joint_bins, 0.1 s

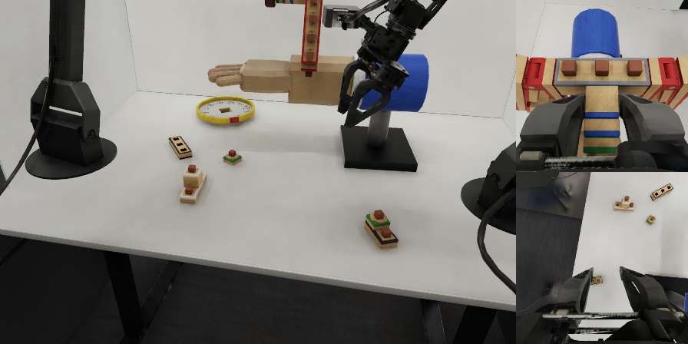R joints 28 -18 44 29 60 -84, 180 -93 222, -10 43 -90, 98 18 -3, 52. L joints -15 19 -21 -44 79 75, 446 33 364, 5 -71 -70, -100 -6 0, 31. Camera -451 -73 476, 84 17 -52, 20 -98 0

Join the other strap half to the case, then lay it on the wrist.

128 128 128 128 128 128 200 128 128 130 128 127 129 0
